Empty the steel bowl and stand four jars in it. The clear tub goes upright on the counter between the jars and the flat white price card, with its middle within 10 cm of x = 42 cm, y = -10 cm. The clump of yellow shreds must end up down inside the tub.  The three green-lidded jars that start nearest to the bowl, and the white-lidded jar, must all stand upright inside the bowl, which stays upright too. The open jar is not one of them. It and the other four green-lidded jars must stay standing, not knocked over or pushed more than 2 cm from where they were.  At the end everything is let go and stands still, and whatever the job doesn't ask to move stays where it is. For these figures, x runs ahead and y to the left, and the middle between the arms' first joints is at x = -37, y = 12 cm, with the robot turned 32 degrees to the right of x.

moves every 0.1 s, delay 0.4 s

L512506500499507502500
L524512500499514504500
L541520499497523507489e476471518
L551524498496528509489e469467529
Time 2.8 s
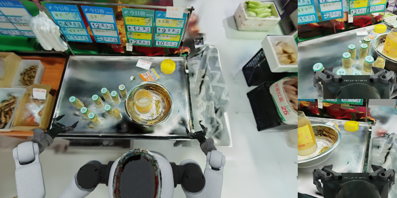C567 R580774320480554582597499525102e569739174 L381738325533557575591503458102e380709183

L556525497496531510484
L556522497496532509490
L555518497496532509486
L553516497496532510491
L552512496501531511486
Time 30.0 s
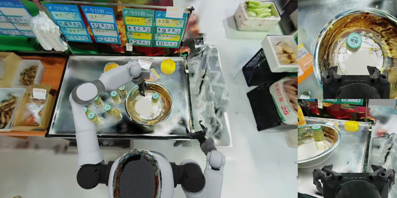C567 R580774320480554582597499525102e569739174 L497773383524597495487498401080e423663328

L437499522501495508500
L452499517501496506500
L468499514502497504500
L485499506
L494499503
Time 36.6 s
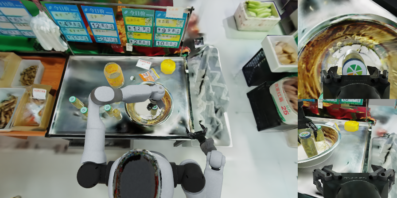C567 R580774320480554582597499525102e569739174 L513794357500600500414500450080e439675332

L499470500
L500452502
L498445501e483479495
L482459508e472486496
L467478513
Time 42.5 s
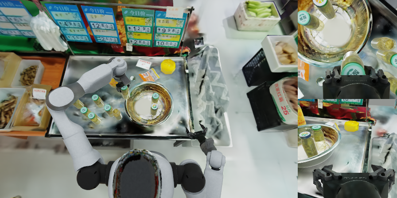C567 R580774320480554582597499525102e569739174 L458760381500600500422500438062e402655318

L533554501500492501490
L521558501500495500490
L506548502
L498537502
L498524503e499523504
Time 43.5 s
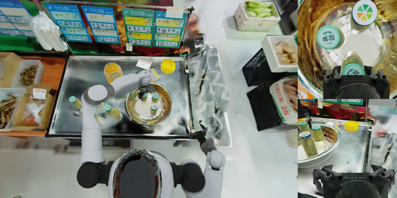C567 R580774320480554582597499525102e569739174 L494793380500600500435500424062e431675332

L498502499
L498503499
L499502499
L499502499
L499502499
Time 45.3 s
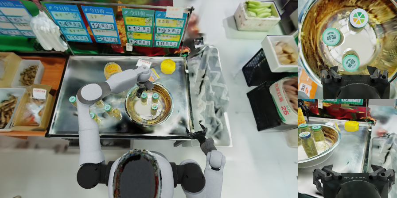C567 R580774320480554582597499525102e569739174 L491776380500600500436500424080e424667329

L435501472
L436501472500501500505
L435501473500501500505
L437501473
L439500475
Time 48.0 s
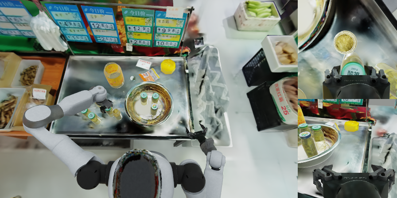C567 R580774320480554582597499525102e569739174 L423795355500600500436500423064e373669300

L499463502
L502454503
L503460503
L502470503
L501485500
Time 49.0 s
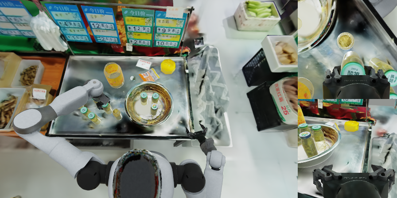C567 R580774320480554582597499525102e569739174 L422776355500600499435499424062e370663294

hold
L501485501
L501471502
L504456515501498500490
L506449523501496500490
L514453528502497500490
L522462527e527470514
L537467511501508500490e532466514
L546464501501516501490
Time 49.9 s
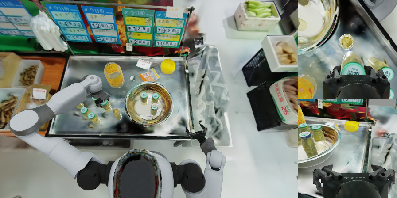C567 R580774320480554582597499525102e569739174 L423766355500600498436498423062e370660292

L555468489500520501490
L558473484501521500490
L560491484501517500490e539475511
L562507486500512500490e547478517
L554530491499503501490
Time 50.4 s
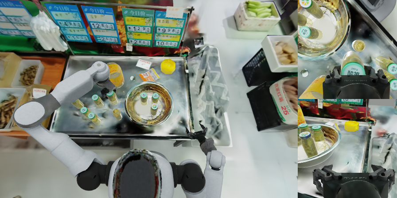C567 R580774320480554582597499525102e569739174 L438745363500600499430500429062e382646298

L547543496500495501490
L540554499499492501490
L538555501499493500490
L533558503500493500490
L531559503500493500490
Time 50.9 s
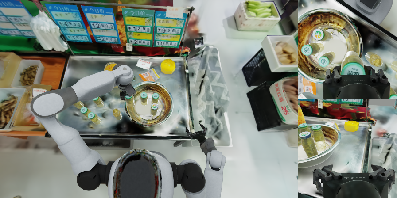C567 R580774320480554582597499525102e569739174 L471746358500600500415500447062e403638308

L520560501500495501490
L511560502e513546522
L502547502e502540516
L501534500
L501520503
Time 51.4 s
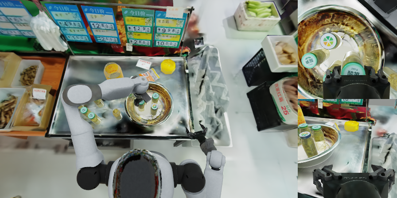C567 R580774320480554582597499525102e569739174 L490774358500600500422500437062e421651323

L499518503
L499511502500500500520e496515503
L498505502500500500520e493513502
L500502501500499500517
L499503499500499500506
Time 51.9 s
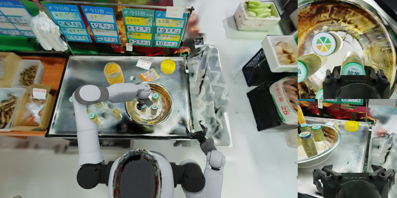C567 R580774320480554582597499525102e569739174 L492793358500600500423500436062e424665329

L498503499
L498503499
L499503499
L499502500
hold
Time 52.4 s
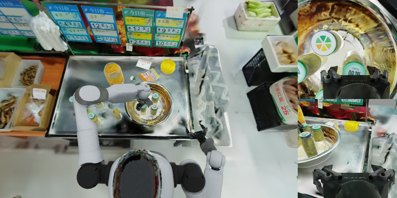C567 R580774320480554582597499525102e569739174 L492794359500600500423500436079e423668330

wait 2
L500485500
L500469500
L500449500
L499441498
L485443489500501500509e470473483
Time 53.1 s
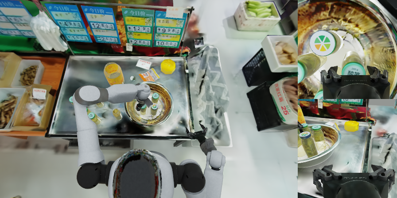C567 R580774320480554582597499525102e569739174 L491794358500600500423500436080e422668329

L472450479500501500509e458476478
L462459471500500500516
L461461468500501499512
L469472473499501500512
L478481480499501500506
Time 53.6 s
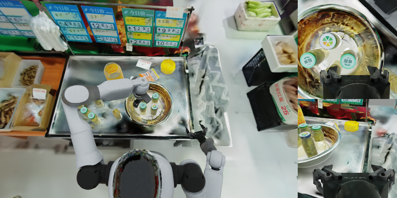C567 R580774320480554582597499525102e569739174 L486770356499600500424500435084e414656323

L490491489
L497496496e499492494
L501500498e503493498
L500499499
hold
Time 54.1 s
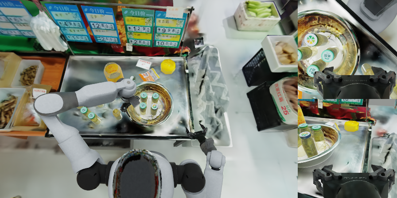C567 R580774320480554582597499525102e569739174 L471755345500600500423500436101e396648311

hold
hold
hold
hold
hold
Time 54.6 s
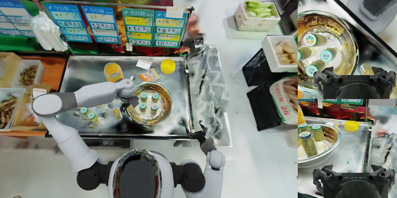C567 R580774320480554582597499525102e569739174 L471755344500600500423500436101e396646310

hold
hold
hold
hold
hold
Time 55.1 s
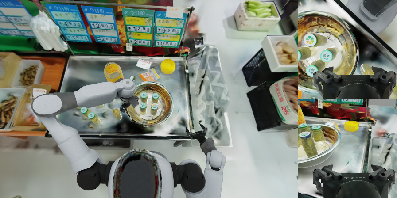C567 R580774320480554582597499525102e569739174 L471755344500600500423500436101e396646310

hold
hold
hold
hold
hold
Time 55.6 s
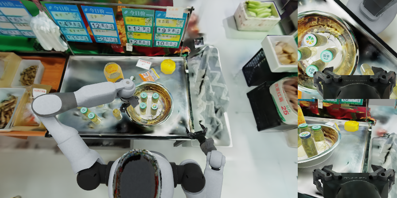C567 R580774320480554582597499525102e569739174 L471755344500600500423500436101e396646310

done
